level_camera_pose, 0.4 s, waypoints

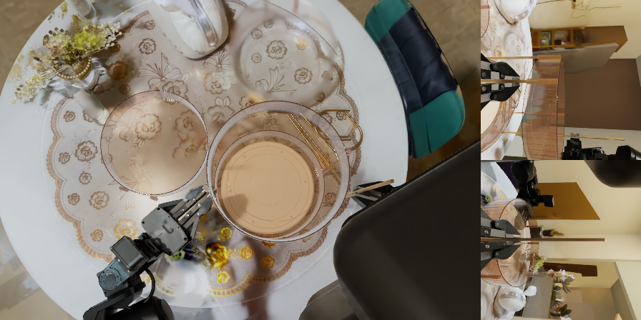R 186 600 57, -96 1 28, 28 -1 96, 5. L -58 710 70, 72 -1 69, 69 0 -72, 5. Camera 887, 0 98 18, 100 0 0
R546650264404501528528499596005 L486678268572499569569500428005

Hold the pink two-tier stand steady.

R547653264404501528528499596000 L485678268573499569569500427000
